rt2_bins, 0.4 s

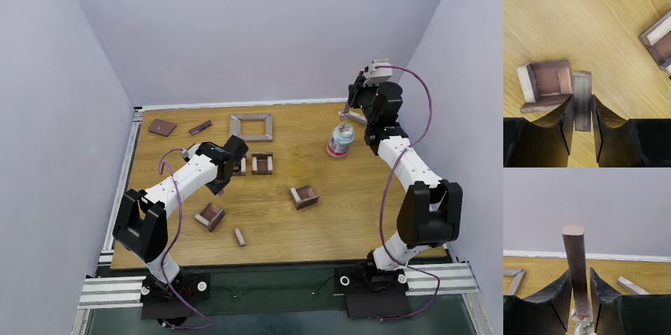R 523 -282 322, 100 9 -3, 8 -100 -2, 17. L 292 176 128, 38 37 -85, 73 -68 3, 17. Camera -171 49 970, 53 0 -85, -4 -100 -2

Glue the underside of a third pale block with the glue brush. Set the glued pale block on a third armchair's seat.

0 128 128 128 128 128 129 255 124 133 119 129 128 129 255
